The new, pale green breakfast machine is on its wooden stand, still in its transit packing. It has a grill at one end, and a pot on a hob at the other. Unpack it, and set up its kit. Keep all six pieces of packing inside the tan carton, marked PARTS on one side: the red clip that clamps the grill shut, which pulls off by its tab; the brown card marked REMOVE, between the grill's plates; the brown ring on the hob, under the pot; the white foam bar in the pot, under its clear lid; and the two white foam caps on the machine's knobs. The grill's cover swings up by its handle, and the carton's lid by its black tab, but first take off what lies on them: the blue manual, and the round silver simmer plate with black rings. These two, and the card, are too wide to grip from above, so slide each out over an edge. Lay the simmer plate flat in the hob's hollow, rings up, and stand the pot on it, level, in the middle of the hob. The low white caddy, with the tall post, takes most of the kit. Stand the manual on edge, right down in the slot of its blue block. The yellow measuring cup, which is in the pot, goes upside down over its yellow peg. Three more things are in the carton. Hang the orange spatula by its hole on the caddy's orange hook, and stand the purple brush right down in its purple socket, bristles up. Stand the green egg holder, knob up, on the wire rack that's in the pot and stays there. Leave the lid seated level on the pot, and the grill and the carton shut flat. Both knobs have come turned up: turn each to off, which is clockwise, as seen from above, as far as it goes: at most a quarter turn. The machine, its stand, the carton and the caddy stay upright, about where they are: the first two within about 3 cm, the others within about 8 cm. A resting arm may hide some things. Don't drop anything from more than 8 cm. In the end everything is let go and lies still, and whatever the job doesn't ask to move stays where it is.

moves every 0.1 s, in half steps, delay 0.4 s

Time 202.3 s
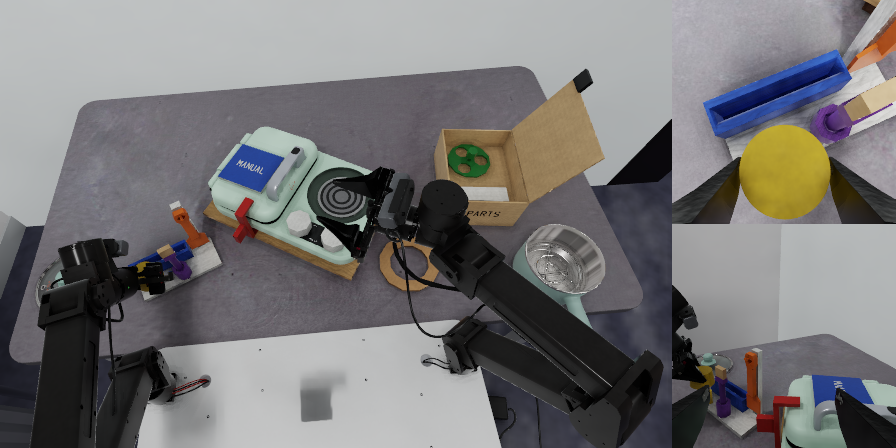C560 R495639340407504536536501593075 L401693329494584555599499511053

L497524512
L497524510
L497516508
L498508504
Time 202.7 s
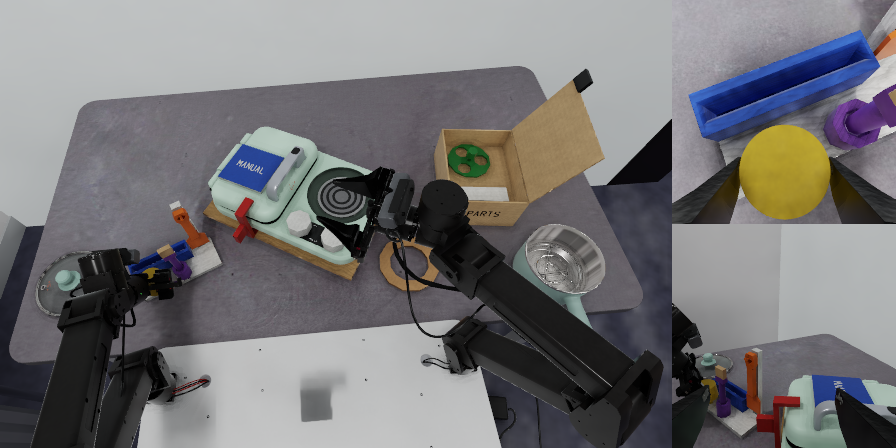C560 R495639340407504536536501593075 L400703330493583556599500513053

L500502502502498498514
L500500500500498498514
L500500498498498498510
hold
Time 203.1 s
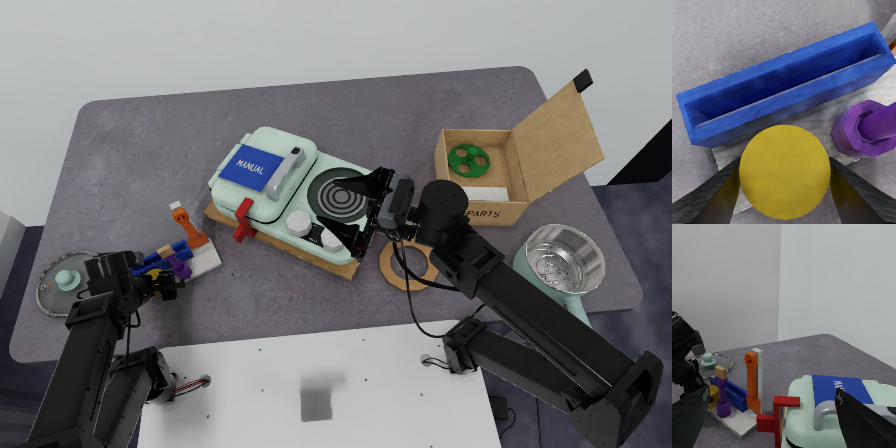C560 R495639340407504536536501593075 L399707331492582556599500513053

L504474480
L505450464
L508440455
L513446449496500496500
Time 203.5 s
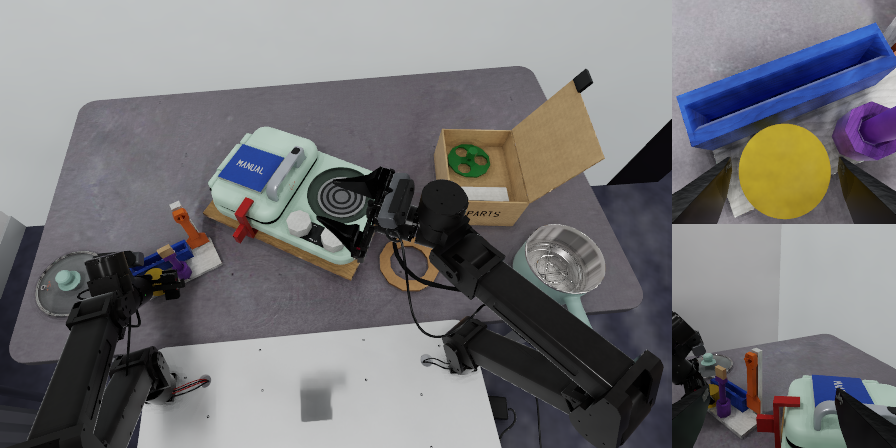C560 R495639340407504536536501593075 L399707331492582556599500513065

L509470465496500496500
L508492483496500496500
L507500493
L504498496
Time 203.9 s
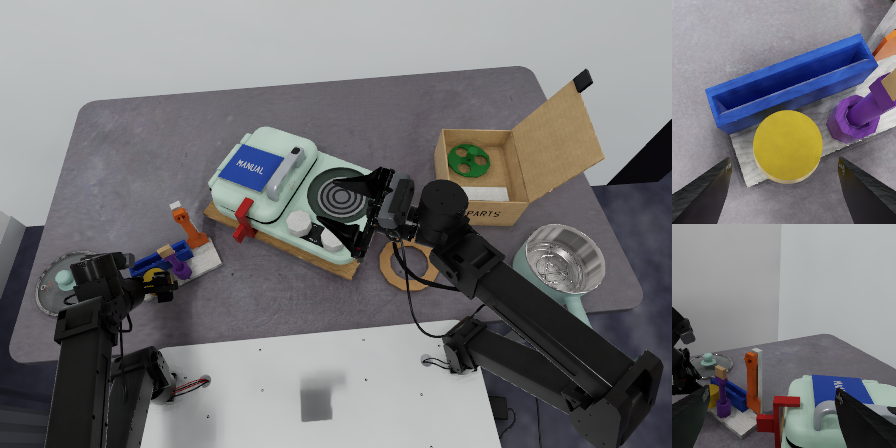C560 R495639340407504536536501593075 L400696325491581558599501514065

L504498498
L504496498
L502496498
L502498498
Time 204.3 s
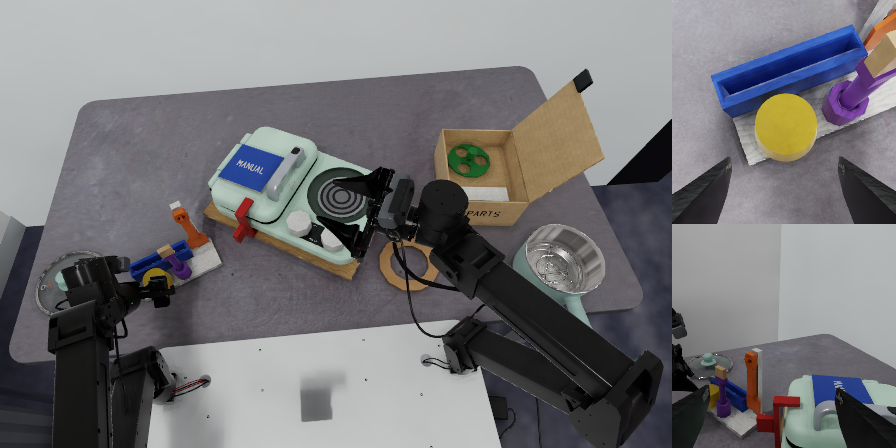C560 R495639340407504536536501593075 L400695323491582556599501514065

L504498498
L504498498
L504498498
L504498498
L504498498
R500520504493502485500 L504498498
R499540508487502471500 L504498498
R501556510482504460500 L502498498
R503560510482504456500
R503560510482504456500
